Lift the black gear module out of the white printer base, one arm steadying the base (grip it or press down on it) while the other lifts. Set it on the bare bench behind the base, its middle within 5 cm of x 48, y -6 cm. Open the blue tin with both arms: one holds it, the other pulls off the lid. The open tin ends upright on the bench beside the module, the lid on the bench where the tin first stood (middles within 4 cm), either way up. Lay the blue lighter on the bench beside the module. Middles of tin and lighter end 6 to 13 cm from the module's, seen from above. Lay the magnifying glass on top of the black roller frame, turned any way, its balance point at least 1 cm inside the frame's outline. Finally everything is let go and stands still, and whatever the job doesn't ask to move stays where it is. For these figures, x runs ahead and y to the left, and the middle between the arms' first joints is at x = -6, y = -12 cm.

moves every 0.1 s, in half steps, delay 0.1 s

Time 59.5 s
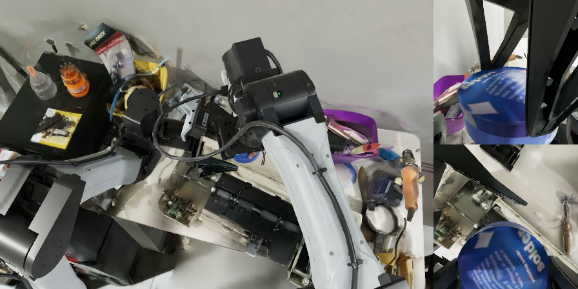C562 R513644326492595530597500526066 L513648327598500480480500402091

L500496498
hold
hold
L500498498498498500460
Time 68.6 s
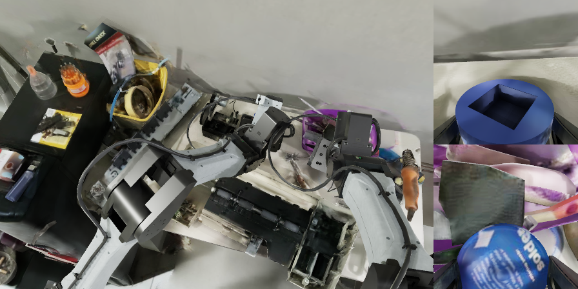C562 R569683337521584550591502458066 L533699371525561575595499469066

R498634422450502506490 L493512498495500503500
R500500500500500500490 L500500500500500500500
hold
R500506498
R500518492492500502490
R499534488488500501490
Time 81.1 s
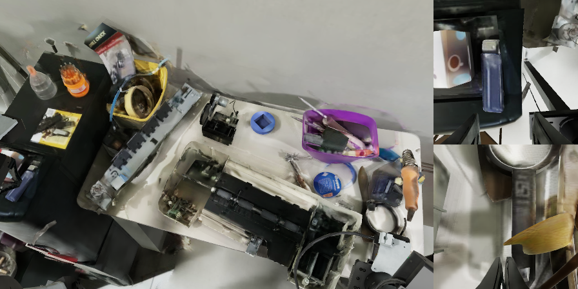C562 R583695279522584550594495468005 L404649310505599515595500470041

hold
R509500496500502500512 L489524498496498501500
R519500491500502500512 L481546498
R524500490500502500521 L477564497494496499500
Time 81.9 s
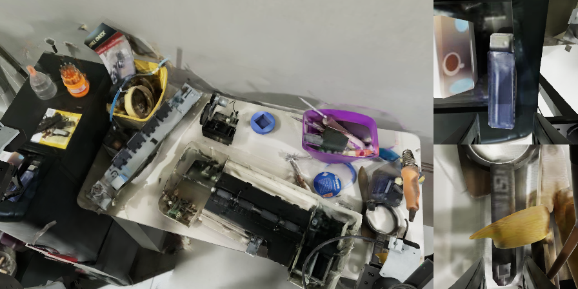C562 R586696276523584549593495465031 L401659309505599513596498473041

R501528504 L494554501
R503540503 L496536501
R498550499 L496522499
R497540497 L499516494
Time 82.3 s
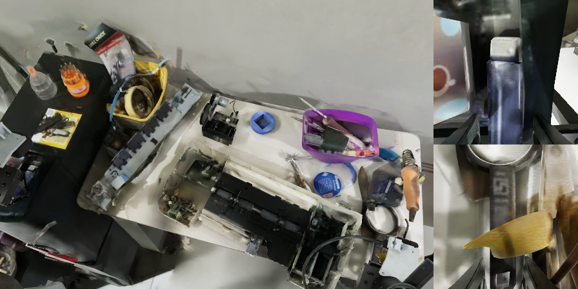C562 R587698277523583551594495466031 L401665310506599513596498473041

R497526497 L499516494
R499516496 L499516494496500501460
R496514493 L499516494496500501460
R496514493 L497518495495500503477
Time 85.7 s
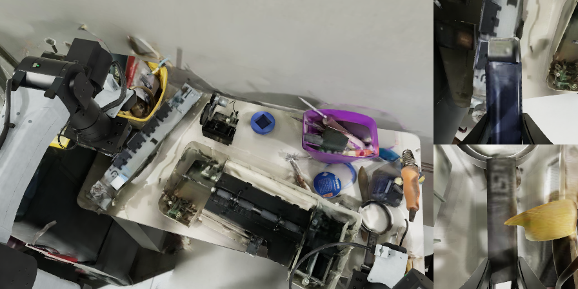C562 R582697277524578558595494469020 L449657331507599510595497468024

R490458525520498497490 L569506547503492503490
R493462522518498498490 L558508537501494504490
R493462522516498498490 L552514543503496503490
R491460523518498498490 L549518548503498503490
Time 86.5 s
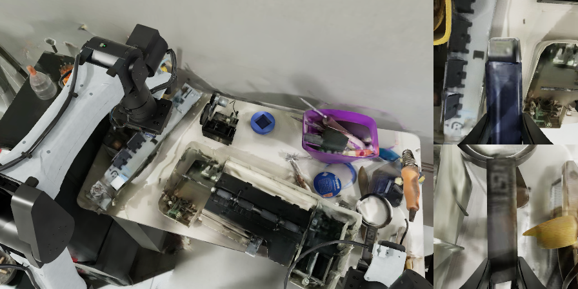C562 R579692279525573564595494470020 L468662344508599511594497466024

R495452522519502495490 L544534570507512502490
R496456519517502496490 L538532557507512502490
R498456517516502496490 L535538553507514502490
R496452519516502496490 L534542556507516502490
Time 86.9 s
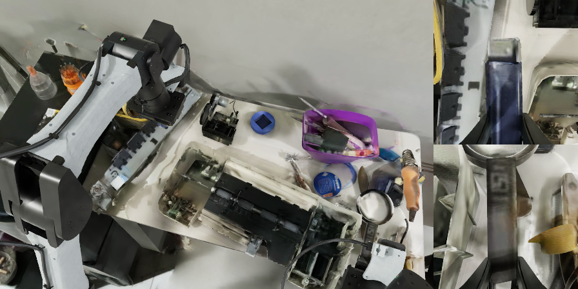C562 R578689281526570567595495469020 L473667353508599513593497462024

R495446522519502495490 L539548569509518502490
R497448521517500494490 L533542554507514502490
R497444523519500493490 L525556535505512503490
R495442524517498494490 L520564522505510503490
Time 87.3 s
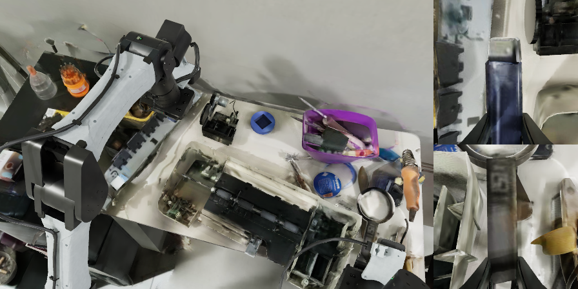C562 R577687281527568568595495468020 L477674361509599514590498457024

R494436526519498493490 L520580522506508501490
R492430529521496493490 L516600515502506501490
R492428529521494493490 L513608513
R496426528521496493490 L513608511
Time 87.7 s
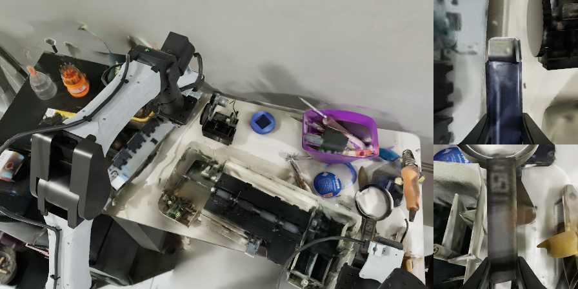C562 R576685282527566570595495469020 L478685363510598515589498454024

R489412531521488493490 L513596511
R482398535520482491490 L513586511
R474394537516470490490 L513570511
R468400537512460489490 L506562509
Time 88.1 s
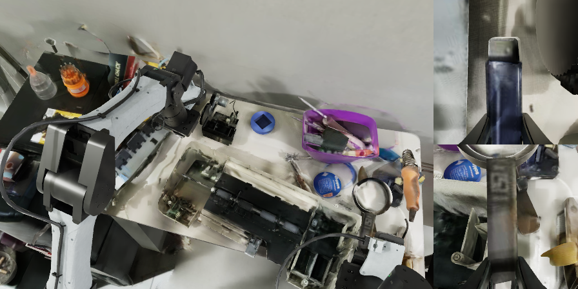C562 R574679284524564573596494473020 L479698363511598515588497453024

R462416532504452491490 L504546507
R459430526498446492490 L499536504501500506490
R458442520492442494490 L497526503501500506514
R457446519490440492490 L494524499500500508513
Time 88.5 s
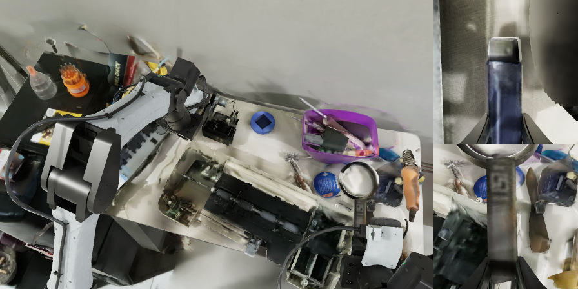C562 R569670287510566574599492494020 L481702364513598516588496452024

R455450517492440492490 L493504498500500508512
R454456515492438494490 L485482499498498509500
R453464511492442494490 L485452499498498509500
R454466513495446495490 L485424499500498508500
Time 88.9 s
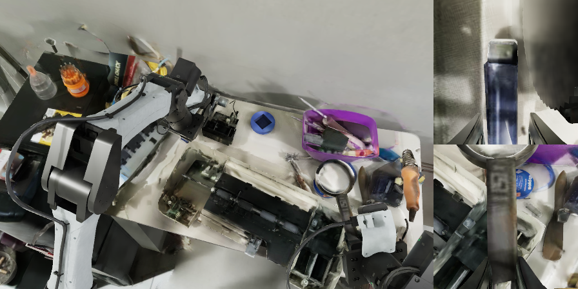C562 R565669289492575566597492521020 L482701364513598516588496452035

R458470512497454497490 L489418498499500506500
R456476513500454498490 L487408489
R454478515498454499490 L486396483
R455478517500458498490 L485394481
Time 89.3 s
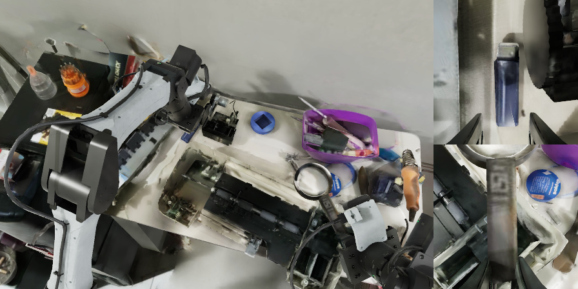C562 R561669290480580556591493542020 L481693365511598516588498452035

R447488521498454499490 L483388481
R440500523498450499490 L482390478
R432518527496448499490 L483418479
R431528529498450499490 L485444479
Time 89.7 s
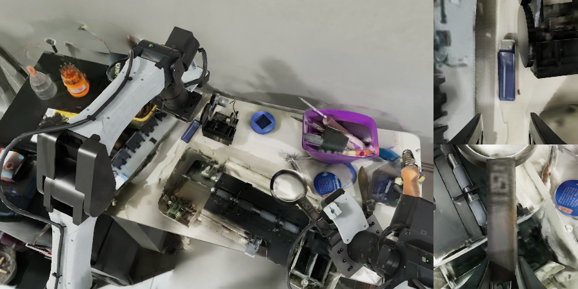C562 R554673292469584544579497562020 L481679364511598516588498452035

R443520528502460500490 L488466482
R450526533504464499490 L491474488
R453534536504468499490 L492474494
R462528532504474501490 L495472495
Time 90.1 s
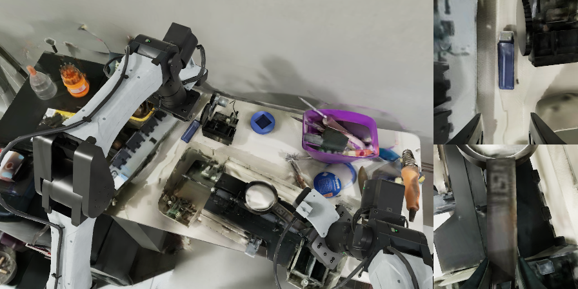C562 R545681294461587531564501577020 L480677363510598514588498452035

R474524527506482501490 L495474497
R483520523508490500490 L498476499
R486510518509492502490 L498484500
R487502513507494502490 L500494502
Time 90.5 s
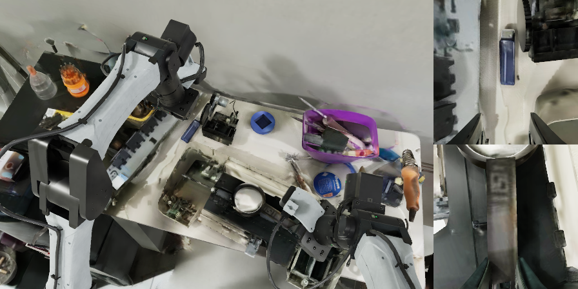C562 R541687297459587527557501582020 L479674362510598516588499452035

R492494510504496501490 L500504500
R491492506 L500506500
R491492504502498501514 L500508500
R490492502502498501513 L500508500
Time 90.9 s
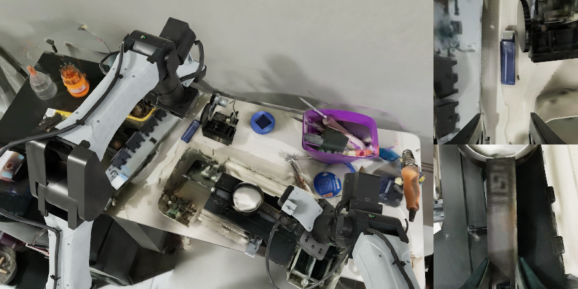C562 R541688298459587528556500583021 L479673362510598517588499452035

R492494502502498501512 L500508500
R494494501 L500508500
R496494501 L500508498
R498494500 L500508498
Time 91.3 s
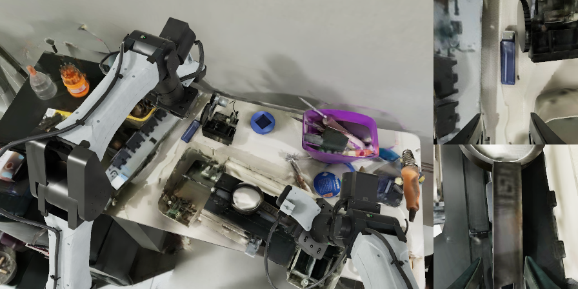C562 R540688298459587528555499584032 L479673362510598517588499452035

R500474500 L500506498
R502452500 L500506498
R504428501 L500506498
R506416501 L500506498
R504424493 L500506500
R503440485 L500506500
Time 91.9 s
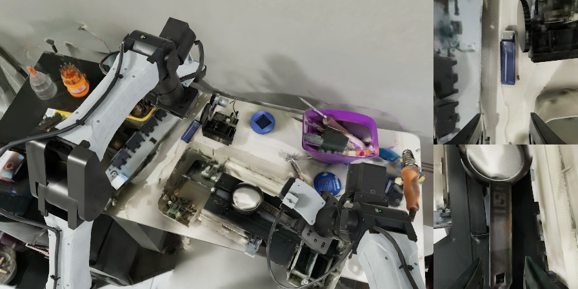C562 R540678300459586530555497584032 L479673362510598517588499452035

R502454483495500503500 L500506500
R503460487 L500506500
R503464489 L500506500
R504466491 L500506500
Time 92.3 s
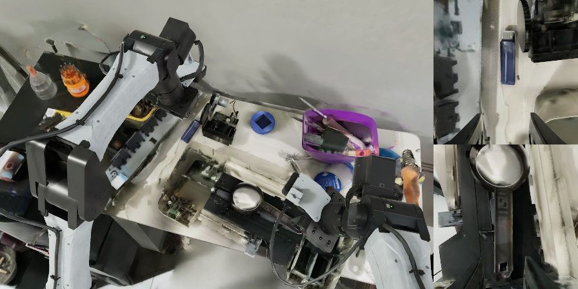C562 R541672299458586529555498584032 L479673362510598517588499452035

R504468493 L500506500
R505468495 L500506500
R503466495 L500504498
R503470495
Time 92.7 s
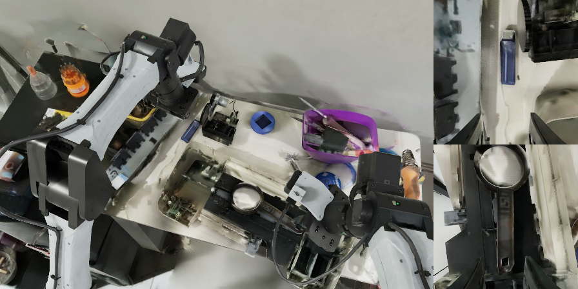C562 R541669298458586528555500584032 L479673362510598516588499452035

R503476495
R503480497
R503484497
R504484499
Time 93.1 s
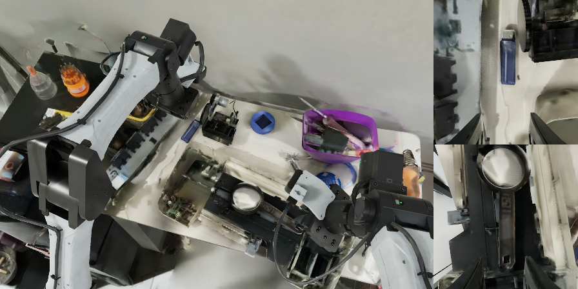C562 R541668298458587527555500584032 L479674362510598516588499452035

R504484501
R504484501
R502486501
R500492500
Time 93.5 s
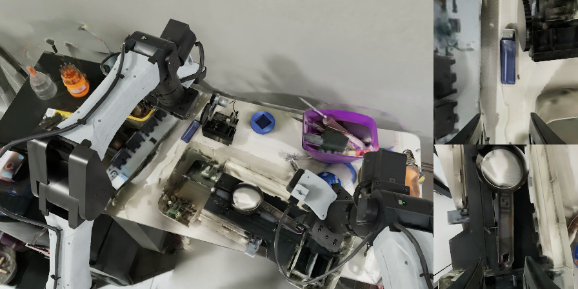C562 R541667298458586528555499584032 L479674362510598516588499452035

hold
hold
hold
hold
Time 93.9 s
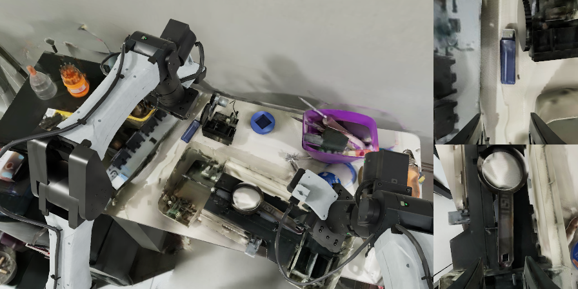C562 R541666298458586529554499584032 L479674362510598516588499452035

hold
hold
hold
hold
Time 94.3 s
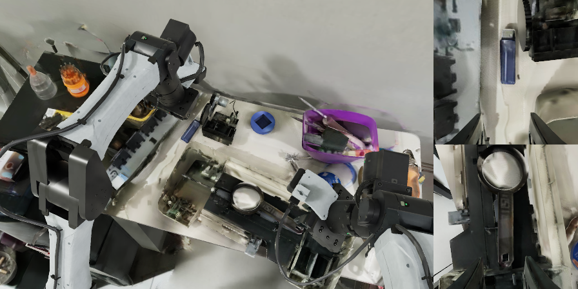C562 R541666298458586529555499584032 L479674362510598516588499452035

hold
hold
hold
hold
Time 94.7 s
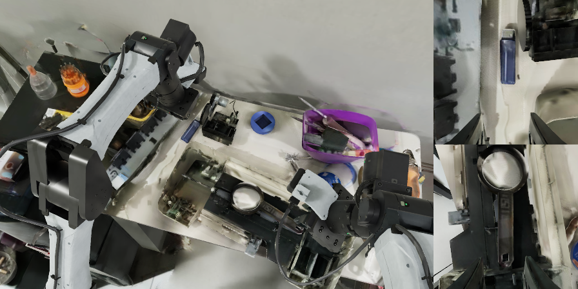C562 R541666298458586529555499584032 L479674362510598516588499452035

hold
hold
hold
hold
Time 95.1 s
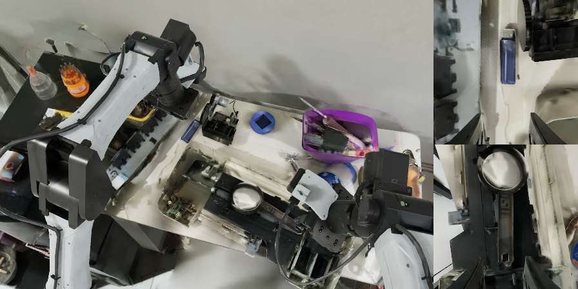C562 R541666298458586529555499584032 L479674362510598516588499452035

done
